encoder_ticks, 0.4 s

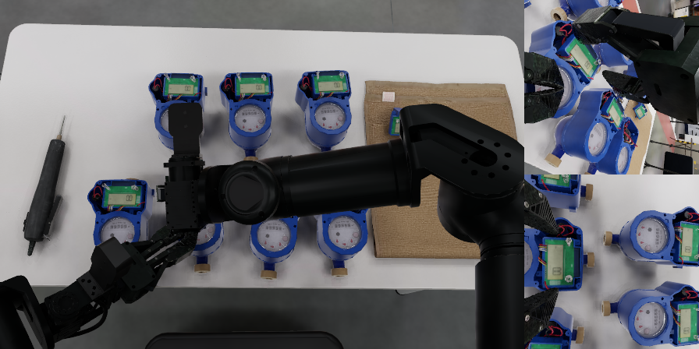R joints -85 -12 106 -103 -149 -5 -75, 393 88 124, 31 3 -95, 8 -100 -1, 70. L joints 19 71 -31 -134 38 7 8, 320 97 114, 59 -66 -46, -74 -67 0, 0. Camera 152 0 943, 32 -3 -95, 1 -100 3
1079,1913,3256,872,358,1989,1195,70,2262,2853,1698,524,2486,2125,2136,0

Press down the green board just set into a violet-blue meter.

1075,1914,3277,867,359,1975,1210,52,2261,2854,1698,522,2490,2132,2138,0
